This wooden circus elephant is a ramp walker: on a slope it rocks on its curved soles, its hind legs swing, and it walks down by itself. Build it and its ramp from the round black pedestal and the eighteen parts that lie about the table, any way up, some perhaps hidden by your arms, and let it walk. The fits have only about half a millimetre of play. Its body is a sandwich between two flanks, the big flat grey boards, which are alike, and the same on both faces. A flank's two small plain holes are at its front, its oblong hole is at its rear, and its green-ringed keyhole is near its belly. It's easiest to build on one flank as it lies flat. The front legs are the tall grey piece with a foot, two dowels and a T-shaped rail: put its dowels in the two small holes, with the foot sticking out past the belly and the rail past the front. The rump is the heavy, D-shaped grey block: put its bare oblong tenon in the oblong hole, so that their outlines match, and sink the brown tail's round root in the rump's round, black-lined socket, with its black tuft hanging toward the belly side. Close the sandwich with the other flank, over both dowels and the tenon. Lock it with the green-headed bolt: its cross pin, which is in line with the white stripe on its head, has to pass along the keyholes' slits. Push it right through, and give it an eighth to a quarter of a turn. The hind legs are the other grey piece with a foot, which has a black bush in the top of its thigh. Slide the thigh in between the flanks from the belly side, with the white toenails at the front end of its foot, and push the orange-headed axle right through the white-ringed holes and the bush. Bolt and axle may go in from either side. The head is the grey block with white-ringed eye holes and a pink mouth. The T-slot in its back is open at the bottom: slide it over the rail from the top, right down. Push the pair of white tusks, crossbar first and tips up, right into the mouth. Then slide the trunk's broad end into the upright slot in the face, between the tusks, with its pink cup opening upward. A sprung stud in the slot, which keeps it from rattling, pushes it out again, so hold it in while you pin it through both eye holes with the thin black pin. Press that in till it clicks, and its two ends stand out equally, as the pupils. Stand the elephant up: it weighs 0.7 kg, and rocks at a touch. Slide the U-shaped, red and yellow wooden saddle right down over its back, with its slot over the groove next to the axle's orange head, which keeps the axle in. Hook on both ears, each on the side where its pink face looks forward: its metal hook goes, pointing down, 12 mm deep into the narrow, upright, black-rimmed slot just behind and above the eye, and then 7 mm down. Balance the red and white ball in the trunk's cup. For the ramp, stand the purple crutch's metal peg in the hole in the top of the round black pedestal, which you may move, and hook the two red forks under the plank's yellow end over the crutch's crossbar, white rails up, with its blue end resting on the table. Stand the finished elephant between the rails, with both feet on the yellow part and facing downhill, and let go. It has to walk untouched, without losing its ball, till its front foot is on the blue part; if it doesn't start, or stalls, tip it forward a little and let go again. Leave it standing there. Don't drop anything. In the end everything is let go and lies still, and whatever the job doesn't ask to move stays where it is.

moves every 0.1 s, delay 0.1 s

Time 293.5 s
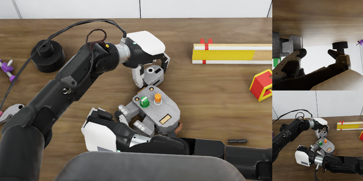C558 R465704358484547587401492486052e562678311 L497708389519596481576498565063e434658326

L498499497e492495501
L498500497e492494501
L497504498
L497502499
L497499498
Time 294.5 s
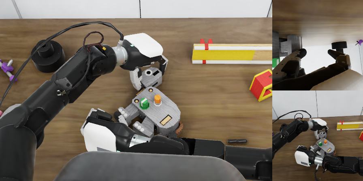C558 R465703358483547587401492485052e562678311 L496708388520596481576497565063e431657326

L497501500
hold
hold
hold
L501500502
L504500504
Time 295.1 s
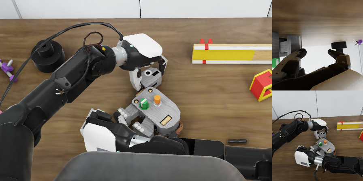C558 R465703358483547587401492485053e562678311 L495708387520596481576498565063e430656327

L505499504
L506500505500498500490
L507502505500495501490
L507502504500495501490
L504501502
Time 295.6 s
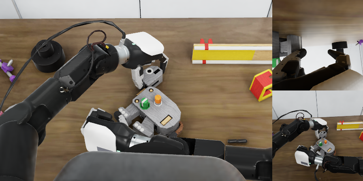C558 R465703358484547587401492486053e562678311 L497709390520596481572499569063e432655327

L503500500
hold
hold
hold
hold
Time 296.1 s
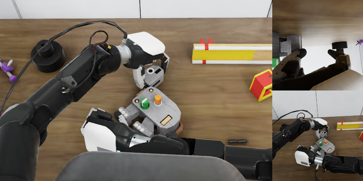C558 R465703358484547587401492486053e562678311 L497709389520596481572499569063e433656327

hold
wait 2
L498500498501501500490
L495500495
L496501493
L494504494
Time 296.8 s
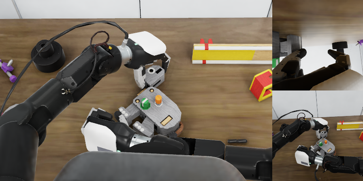C558 R465703358484547587401492486053e562678311 L497708389519597483573498568063e432656327

L495504496
L496503498
L496501498499500499490
L495499497
L495501495
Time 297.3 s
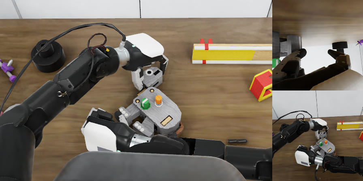C558 R465704358484547587401492486053e562678311 L496708388520596482573498568063e430656326

L496503494
L495505495e493497499
L493506497e494496500
L494505496
L495503495
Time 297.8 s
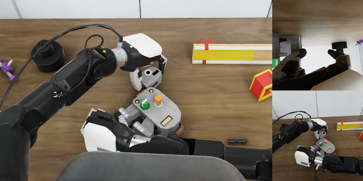C558 R465704358483547587401492485053e562678311 L496708388521596483573496569063e428656326

L495503496
L496504496
L496504496
L496504496
L496504496
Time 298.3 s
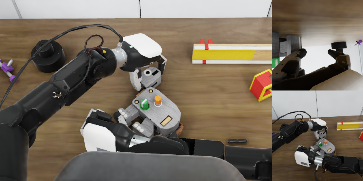C558 R465703358483547587401492485053e562678311 L495708387521596483573496569063e427656326

L496504497
L497504497
L498503497
L498503497
L498503498
L498503498
L498503498
L499503498
L499503498
L499503498
L499502497
L499503497
L499503498
L501501500
L503500502
L506499503500501499490
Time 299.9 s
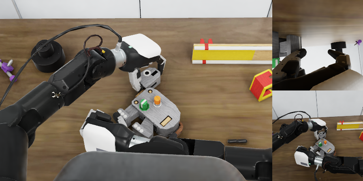C558 R464703357483547586402492485053e562678311 L495708387521596482573497569063e427655326

L506499503
L506500504501499500490
L507501505500498501490
L508501506
R499500498 L506501505
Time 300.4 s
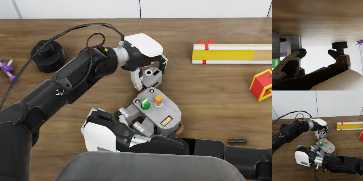C558 R465704358484547587401492486053e562678311 L496709388520596481572499569063e429655327

R498500497 L504499504
R497500496 L503498503
R497500497 L503497503
R498500497 L503497503
R498500497 L503497503
R498500497 L503497503
R498499498 L503497502
R498499499 L502498502
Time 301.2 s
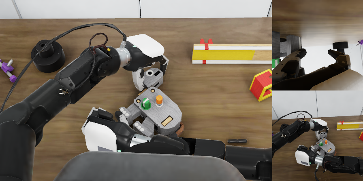C558 R466704358484547587401492486053e562678311 L497709388520596481572499569063e431655327

R498499499 L502498502
R499499498
R499499499
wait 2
L500499498500502500490
L500498496500503500490
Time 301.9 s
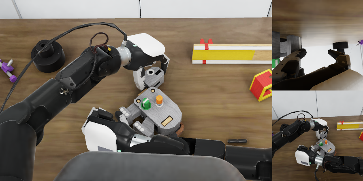C558 R466704359484547587401492486053e562678311 L497709388520596481572499569063e431655327

L499499497
L500500497
hold
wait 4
L501499498500502500490
L503499498501503500490
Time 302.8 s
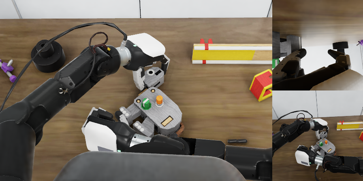C558 R466704358484547587401492486053e562678311 L497709388520596481574498567063e431655327

L502499498
L501500497
L499501498
L497501500
L496501500
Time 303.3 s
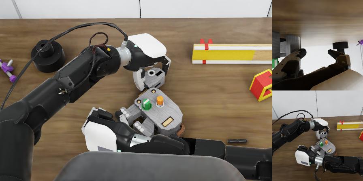C558 R466704358484547587401492486053e562678311 L498708387519596482575498566063e430655327

L496499499499499500490
L496501497
L496503496
L495505497e494497500
L494505499e495496500
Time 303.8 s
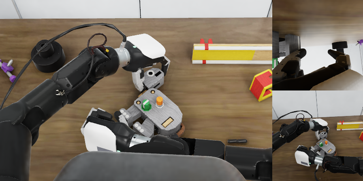C558 R465703358484547587401492486053e562678311 L497708386520596482575496566063e429654327

L495503499
L496501498
L496502498
L496502498
L496502499
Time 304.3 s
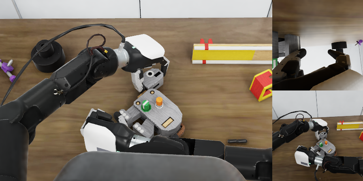C558 R465703358483547587401492485053e562678311 L497707386520596482575496566063e428654327

L497503499
L497503499
L497503499
L497502499
L497502499
L498502499
L498501499
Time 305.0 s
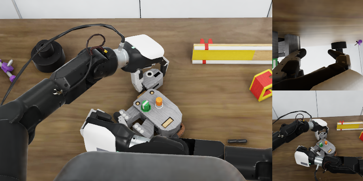C558 R464703357483547587401492485053e562678311 L496708386520596481575497566063e428654327

L498501499
L499501499
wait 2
L502500502
L505500503
L508499504501501499490
L507500505501499499490
L507501507500497500490
L506502508500495500490
R499500498 L506501506500496500490
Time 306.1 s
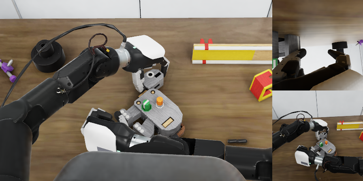C558 R465704358484547587401492486053e562678311 L497710387519596480573500568063e430654327

R498500497 L505498505
R498500497 L505496504
R498500497 L505496504
R498500497 L505496504
R498500497 L504496504
R498500498 L504497503
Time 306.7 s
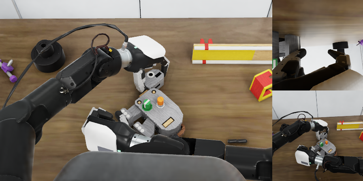C558 R466704358484547587401492486053e562678311 L497710387519596479572501569063e431654328

R498499498 L503497502
R498499499 L502498502
L501498501
L501498501
hold
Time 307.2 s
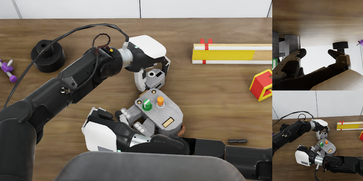C558 R466704358484547587401492486054e562678311 L498710388520596480572500570063e431654328

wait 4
L499499498501503500490
L499499495502505500490
L498501494501504500490
L497503494
L496504496
L495505497
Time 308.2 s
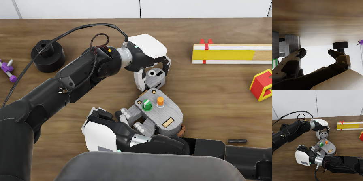C558 R466704358484547587401492486054e562678311 L498709387520596481574498567063e430654328

L495502497
L496499496
L496501495
L497504493
L495507495
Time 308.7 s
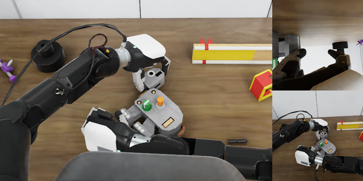C558 R465703358484547587401492486054e562678311 L497708386520596482574497567063e428654327

L494507496
L495505496
L496503494
L496504494
L496504495
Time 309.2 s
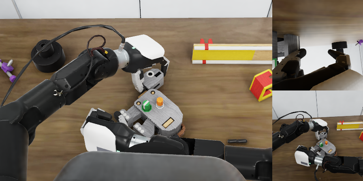C558 R465703358483547587401492485054e562678311 L497708386521596482574496567063e427654327

L497505496
L497505496
L497505496
L497504496
L497504496
L498504497
R502500501 L498504497
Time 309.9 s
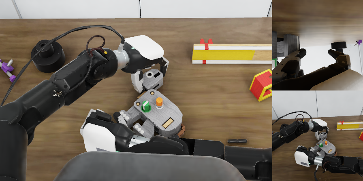C558 R464703357483547587401492485054e561678311 L496708385520596482574497567063e427654327

R502500501 L498503498
L499503498
R501500502 L499503498
R501500502 L499503498
R501500501 L499503498
L499502499
L499502499
L499502498
L500502498
L500502498
L499502499
L499502499
L499502499
L502501500
L504499502
L505499504500501500490
L506500505500498500490
L507500507501495501490
L508500507501495501490
L507498505
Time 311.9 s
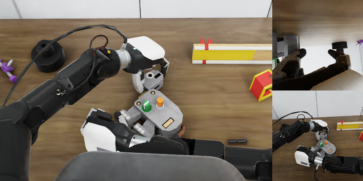C558 R465703358484547587401492486054e562678311 L497710386518596480572501569063e429654327

R499500498 L506495505
R498500498 L505495505
R498500498 L505495505
R498500498 L505494505
R499500498 L505495505
R499500498 L504495504
R498500498 L503496503
R498500498 L502496503
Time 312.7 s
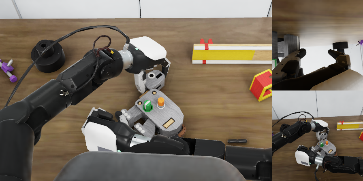C558 R466704358484547587401492486054e562678311 L498710386518596481572500570063e430654327

R499500499 L501497502
R499499499 L501497501
L501498501
L500498501
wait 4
L504497500500502498490
L507495499501504497490
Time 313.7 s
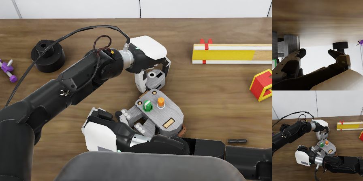C558 R466704358484547587401492486054e562678311 L498710387519596481572499569063e430654327

L503497498501504498490
L499500496
L497502496
L499502497
L500502497
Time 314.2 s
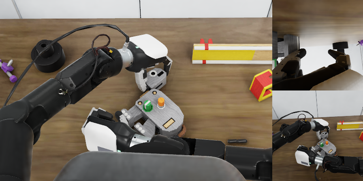C558 R466704358484547587401492486054e562678311 L499708387520596482574497567063e430654327

L500502497
L500502498
L500502498
L500502498
L500501498
L500501498
L500501499
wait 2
L502500499
L504500498499501500490
L502501497
L500502496
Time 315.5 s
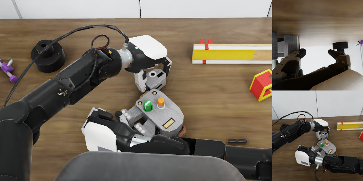C558 R466704358484547587401492486054e562678311 L498709386520596482574497567063e430654327

L499502497
L497503498
L497500498
L498497497
L499499495
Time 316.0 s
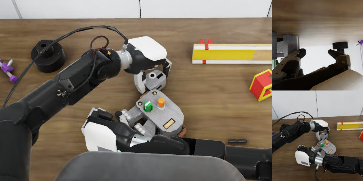C558 R465704358484547587401492486054e562678311 L498709385520596481575497566063e429654327

L499501495
L498503497
L496503499
L497501498
L498499497
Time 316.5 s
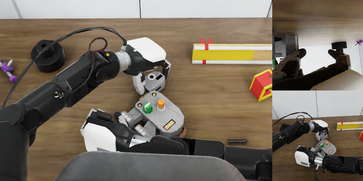C558 R465703358483547587401492485054e562678311 L498709384521596481575497566063e428655326

L498500498
L499500498
R501501502 L499500498
L499500498
L499501498
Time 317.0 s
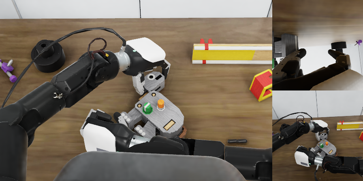C558 R465703357483547587401492485054e562678311 L497709384521596482575497566063e427655326

L499501498
hold
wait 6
L502500501
L504499503
L506498504500501500490
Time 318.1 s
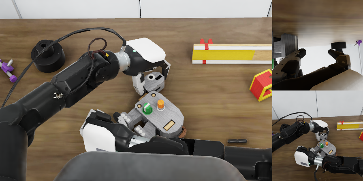C558 R464704357483547587401492485054e561678311 L497709384520596481575498566063e427655326

L506498506500499500490
L506498508500496500490
L505497508500495500490
R499499497 L504497506501497500490
R497498496 L503497505
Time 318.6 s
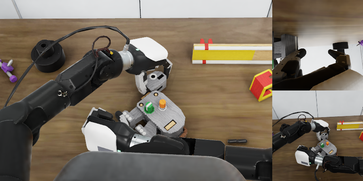C558 R466704359485547587401493487054e562678311 L499709385520596480573499568063e430654327

R497498496 L502497505
R497498497 L502497505
R498499497 L502497505
R498499497 L501498504
R498499498 L501498503
R498499499 L500499502
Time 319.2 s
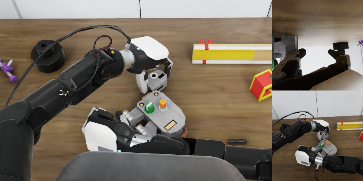C558 R466704359485547587401493487054e562678311 L499709385520596480573499568063e430654327

hold
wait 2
L499500497500501500490
L497501494501503500490
L497502493
L496503494499501501490
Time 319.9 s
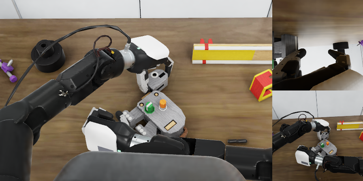C558 R466704359485547587401493487054e562678311 L499708385520596482574497568063e430654327

L495504496
L495504498
L495501497
L496499496499500500490
L495501494
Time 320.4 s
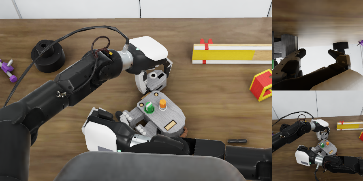C558 R466704358484547587401492486054e562678311 L499708385520596482574497567063e428654327

L496505493
L495506494
L494506496499501501490
L495505495
L496503494
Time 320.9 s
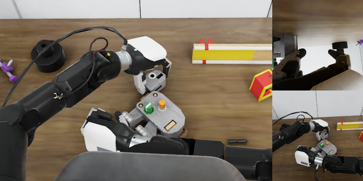C558 R465704358484547587401492486055e562678311 L498707384521596482574496568063e427655326

L495503495
L496504495
L497504495
L497504495
L497505495
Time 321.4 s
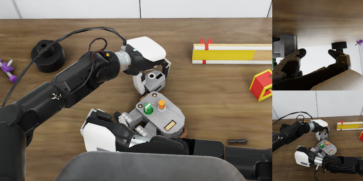C558 R465704358483547587401492485055e562678311 L498707384521596482574496568063e426655326

L497505496
L497504496
L497504496
R502500501 L498503497
R502500502 L498503498
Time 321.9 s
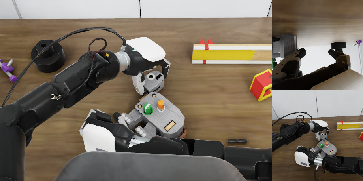C558 R464704357483547586401492485055e561678311 L497707384521596482574497568063e426655326

R502501502 L499503498
R502501502 L499503498
R502501502 L499503498
R502501502 L499503498
R502501502 L499502498
R501500501 L499502498
L499503498
L499503498
L499503498
L499502498
L499502499
L502501500
L503500502500500500490
L506498503
L507499505500499500490
L508500506499497500490
L508500506499496500490
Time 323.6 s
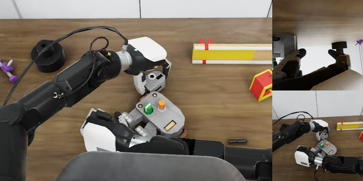C558 R465703358484547587401492486055e562678311 L498708384519596481574499568063e427654327

R499501498 L506498505500497500490
R498501498 L505496504
R498500497 L505495504
R498500497 L505495504
R498500498 L505495504
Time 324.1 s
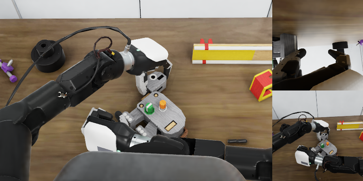C558 R465704358484547587401492486055e562678311 L499709384518596480572501569063e429654327

R498500498 L504496504
R498500497 L503496503
R498500497 L503496502
R498499498 L502496502
R498499498 L501498502
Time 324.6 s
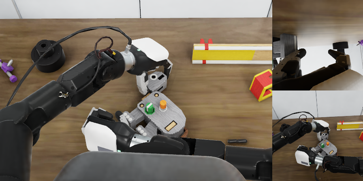C558 R466704358485547587401492487055e562678311 L499709385518596480572501570063e430654327

R498499498 L500499502
R498499499 L500499501
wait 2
L501501503501503499490
L502503505502505498490
L501504503501504499490
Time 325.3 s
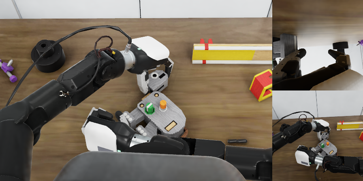C558 R466704358485547587401492487055e562678311 L500709385520596481573498568063e430654327

L499507501
L499508499
L499508498
L499506498
L499504498
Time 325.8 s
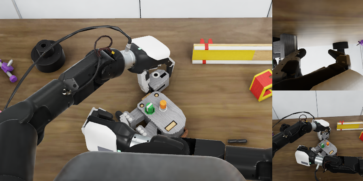C558 R466704358485547587401492487055e562678311 L501710386521596481575497567063e432655327

L498504498
L498503498
L498503498
L499503499
L499502499
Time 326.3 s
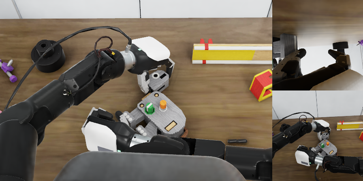C558 R466704358485547587401492487055e562678311 L500710386520596481575497566063e432655327

hold
hold
L499502500500500501519
L499501500500500501519
L499501500500500500510
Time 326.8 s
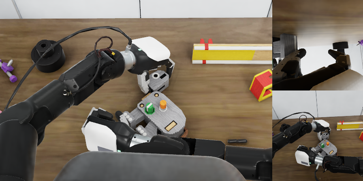C558 R466704358485547587401492487055e562678311 L500711386520596481575497566066e432655327

hold
hold
hold
L499498503500502500516
L498497505499504500516
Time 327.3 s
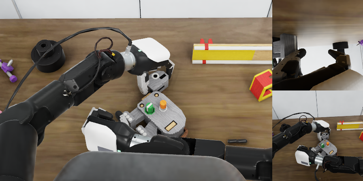C558 R466704358485547587401492487055e562678311 L500711386519596480576498565072e432655327

L498496507499504500510
L500496506500502500486
L502497503500500500486
L503498501500500499495
L503499500
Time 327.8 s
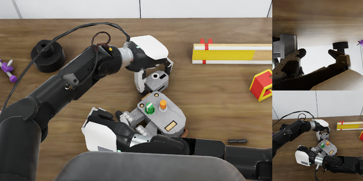C558 R466704358485547587401492487055e562678311 L499711387518596479578499562073e434653328

L502498500
L502498500
L501499500500500500490
L501499500500500500490
hold
